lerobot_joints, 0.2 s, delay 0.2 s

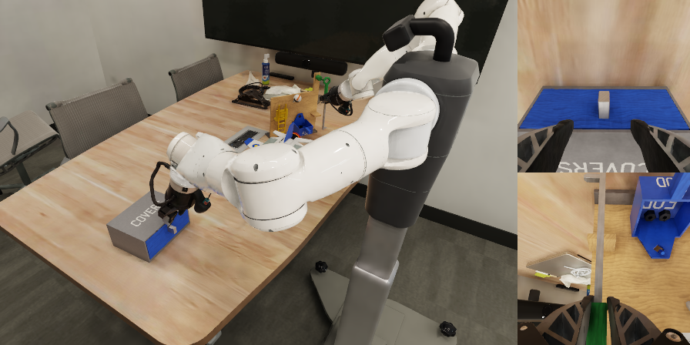R joints -100 24 56 -121 -56 28 39, 391 -517 185, 67 -49 -56, 60 80 1, 14. L joints 4 -24 13 -93 56 -40 -39, 498 330 112, 38 2 -93, -5 100 0, 50. Camera -65 823 744, 42 -71 -56, -86 -51 0
{"right_j1.pos": -99.9, "right_j2.pos": 24.1, "right_j3.pos": 56.2, "right_j4.pos": -121.0, "right_j5.pos": -55.5, "right_j6.pos": 27.7, "right_j7.pos": 38.6, "right_grip.pos": 17, "left_j1.pos": 4.5, "left_j2.pos": -23.8, "left_j3.pos": 13.2, "left_j4.pos": -93.2, "left_j5.pos": 56.0, "left_j6.pos": -40.0, "left_j7.pos": -38.5, "left_grip.pos": 60}

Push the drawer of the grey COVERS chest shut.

{"right_j1.pos": -102.0, "right_j2.pos": 24.0, "right_j3.pos": 58.4, "right_j4.pos": -119.2, "right_j5.pos": -55.3, "right_j6.pos": 26.9, "right_j7.pos": 37.7, "right_grip.pos": 0, "left_j1.pos": 4.5, "left_j2.pos": -23.8, "left_j3.pos": 13.2, "left_j4.pos": -93.2, "left_j5.pos": 56.0, "left_j6.pos": -40.0, "left_j7.pos": -38.5, "left_grip.pos": 59}
